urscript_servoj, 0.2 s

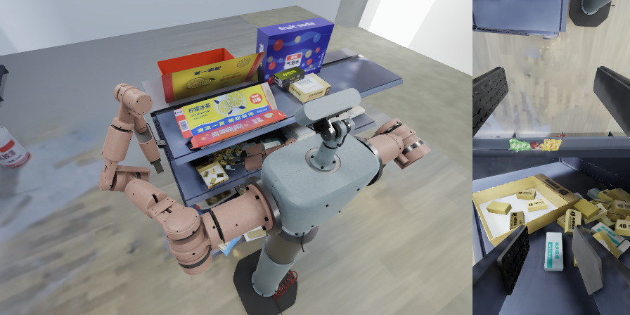R joints -79 88 64 -95 41 54 -40, 463 40 50, 45 74 -50, 86 -52 0, 41. L joints -157 -67 124 -104 -76 137 22, 423 408 305, -2 -2 -100, -100 -6 2, 82. Camera -227 369 1003, 58 -29 -76, -45 -89 0
servoj([-1.3814, 1.5396, 1.1184, -1.6621, 0.7139, 0.9410, -0.6904]) # right
rq_move(128) # right
servoj([-2.7405, -1.1715, 2.1711, -1.8131, -1.3197, 2.3958, 0.3902]) # left
rq_move(1) # left

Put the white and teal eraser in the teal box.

servoj([-1.3628, 1.5448, 1.1023, -1.5775, 0.7558, 0.8916, -0.7503]) # right
rq_move(142) # right
rq_move(3) # left
